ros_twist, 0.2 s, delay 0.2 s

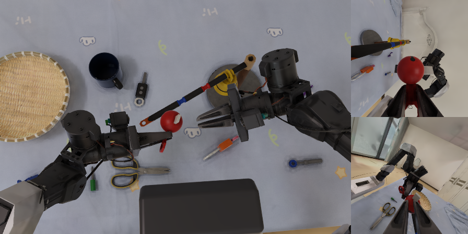R 316 -37 328, -12 96 -24, 83 23 50, 10. L 298 42 286, 11 -99 -13, 0 -13 99, 15. Camera 168 32 1002, 23 -2 -97, -8 -100 0

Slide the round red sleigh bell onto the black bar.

right_twist: {linear: {x: 0.000, y: 0.000, z: 0.003}, angular: {x: 0.00, y: 0.00, z: 0.00}}
right_gripper: {position: 0.069}
left_twist: {linear: {x: 0.082, y: -0.023, z: 0.048}, angular: {x: -0.13, y: 0.69, z: 0.21}}
left_gripper: {position: 0.000}
